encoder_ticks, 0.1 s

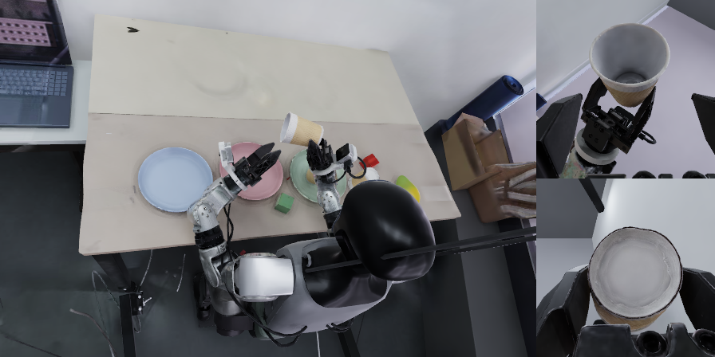R joints -28 -5 9 2 58 -11 51, 302 -23 260, 31 55 77, 94 -27 -19, 56. L joints -20 8 25 -14 -89 64 -30, 280 61 228, 42 -71 57, -68 17 72, 79. Camera -80 304 806, 42 -32 -85, -14 -95 29
1733,1992,2145,2069,2706,1918,2631,56,1826,2143,2332,1892,1040,2778,1711,79

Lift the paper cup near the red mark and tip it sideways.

1725,2001,2159,2064,2702,1921,2635,54,1759,2102,2297,1905,1039,2761,1786,73
